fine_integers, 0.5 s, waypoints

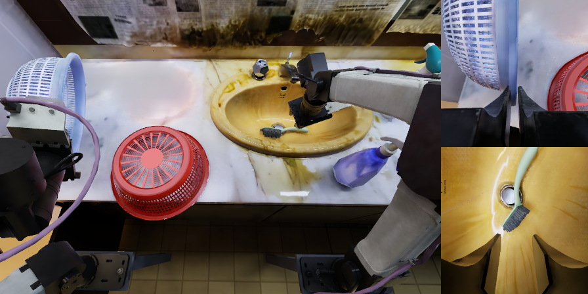R 444 -266 16, 35 -28 -89, -92 -29 -27, 39. L 232 307 216, 90 32 -29, 18 -89 -43, 8. Camera 51 -16 558, 46 1 -89, 1 -100 0
44409,-26611,1611,24077,-18691,7322,3894,23173,30689,21555,-22006,1357,-15037,785

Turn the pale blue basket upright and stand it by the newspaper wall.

45895,-26000,-5305,21014,-21717,7616,3876,28051,30819,22708,-23035,-1909,-18338,0
